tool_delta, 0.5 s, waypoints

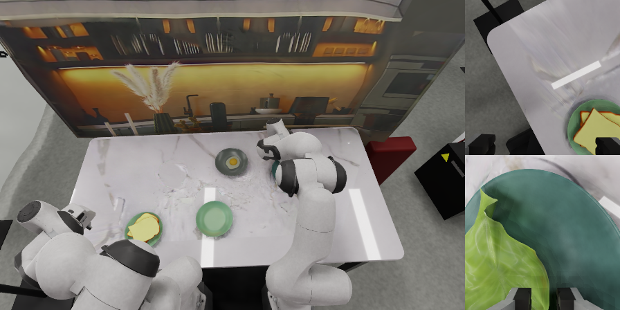R 255 1192 717, 28 91 -31, -63 42 65, 19. L -600 975 270, 0 100 0, 45 0 89, 78. Camera 1219, -2 84 55, 100 2 0

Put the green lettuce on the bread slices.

R500500503501499500488 L500500500500500500501
